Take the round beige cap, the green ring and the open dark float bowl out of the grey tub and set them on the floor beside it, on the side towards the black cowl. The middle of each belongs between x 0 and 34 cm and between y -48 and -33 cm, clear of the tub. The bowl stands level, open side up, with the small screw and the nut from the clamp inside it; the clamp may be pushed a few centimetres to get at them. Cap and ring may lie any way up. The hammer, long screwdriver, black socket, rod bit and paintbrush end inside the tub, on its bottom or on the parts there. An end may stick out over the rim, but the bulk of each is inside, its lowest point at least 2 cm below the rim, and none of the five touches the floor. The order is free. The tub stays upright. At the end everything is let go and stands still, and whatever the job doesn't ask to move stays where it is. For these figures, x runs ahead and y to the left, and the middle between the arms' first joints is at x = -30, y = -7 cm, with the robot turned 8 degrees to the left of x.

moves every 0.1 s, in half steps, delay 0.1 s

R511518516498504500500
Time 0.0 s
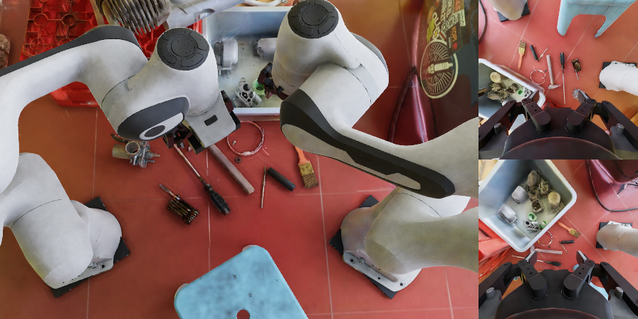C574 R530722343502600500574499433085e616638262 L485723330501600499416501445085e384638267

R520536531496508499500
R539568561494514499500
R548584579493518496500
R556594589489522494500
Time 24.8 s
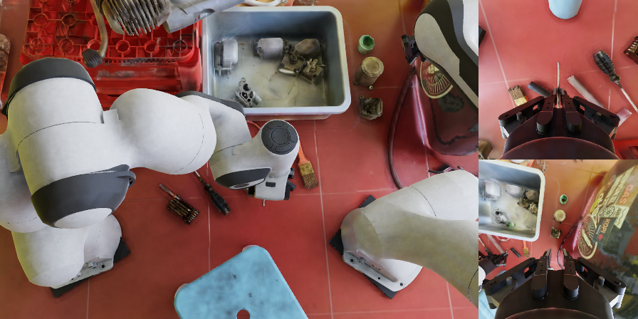C574 R600718372500600499598501521025e612641253 L524782322500600500400500508007e447638297

L526394566500470500493
L525410589500464502493
L526416595498462502493
L523430609498460502493
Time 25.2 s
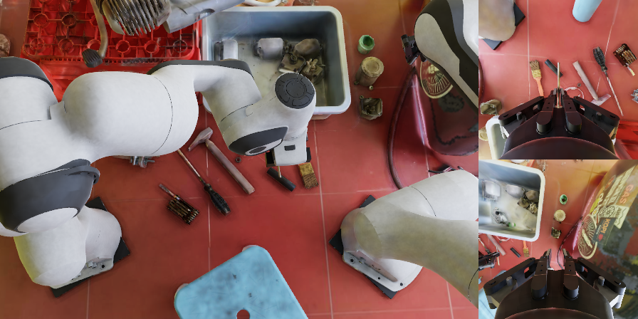C574 R600718372500600499598501521025e612641253 L529760337501600500401501484007e438634296

L520444616498458502493
L524470625500456502493
L529482630500456502493
L535520629500460502493
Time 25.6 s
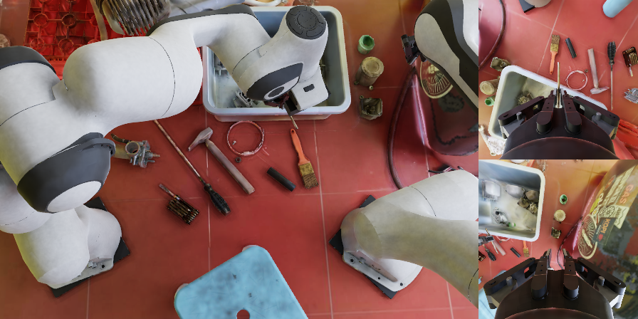C574 R600718372500600499598501521025e612641253 L533749362501600500411501454007e442637303

L544548625500462502493
L550596585500468502493
L553620551500474502493
L545630511500482500493
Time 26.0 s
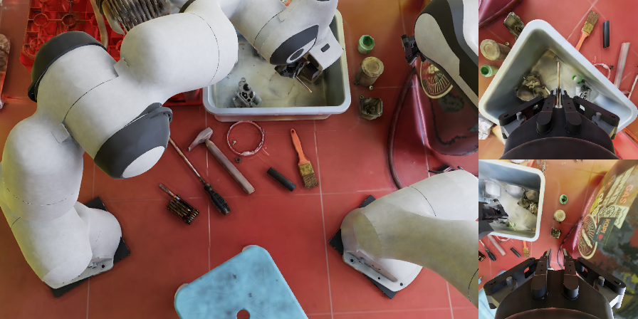C574 R600718372500600499598501521025e612641253 L541763384500600500426500432007e457649315

L533624498500490498493
L514596493
L505576497
L500546502
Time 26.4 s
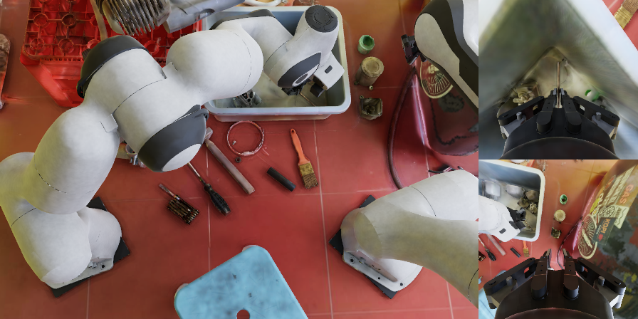C574 R600718372500600499598501521025e612641253 L546787383500600500431500428007e468661320

L502532502
L504514503500498500514
L504506501500498500514
L502500498500498500513
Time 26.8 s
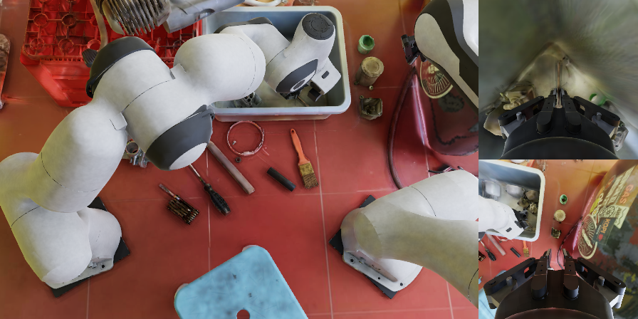C574 R600718372500600499598501521025e612641253 L546792384500600500431500428008e470664321

L500502498500500500505
hold
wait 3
L502474502
L501448504
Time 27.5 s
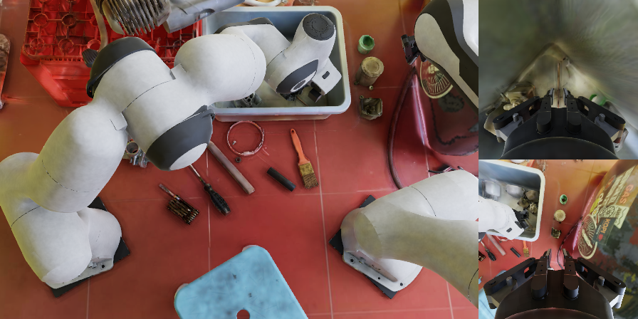C574 R600718372500600499598501521025e612641253 L546792384500600500431500427021e469663321

L498398502
L492372498
L486358469500498502510
L481362443500498502510
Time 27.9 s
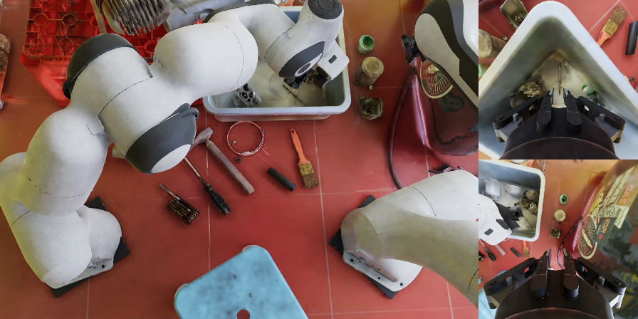C574 R600718372500600499598501521025e612641253 L546771384501600500431501427022e463654316

L474400393500496502518
L470432364500494502511
L469498347500494500509
L474532352502494498500
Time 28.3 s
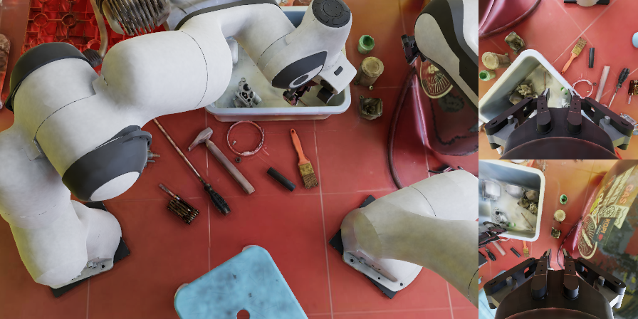C574 R600718372500600499598501521025e612641253 L542752361500600499433499425041e450641305

L474572373502494500500
L478584384500494500500
L486588407500494498500
L487590424500494498500
